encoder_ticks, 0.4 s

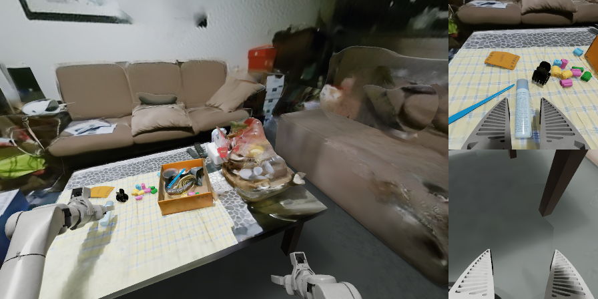R joints -69 -1 1 -103 -1 -54 1, 422 -243 -159, 50 -1 -86, 0 -100 2, 119. L joints 45 22 -25 -91 -11 58 -12, 603 562 54, 70 19 -69, 28 -96 2, 64. Base. Camera 37 25 695, 86 0 -50, 0 -100 0
1269,2042,2056,881,2036,1436,2059,119,2555,2297,1766,1011,1923,2707,1913,64,0,0,2048

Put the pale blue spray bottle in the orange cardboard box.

1269,2042,2056,881,2036,1436,2059,119,2520,2302,1790,1118,1937,2637,1907,64,0,0,2048
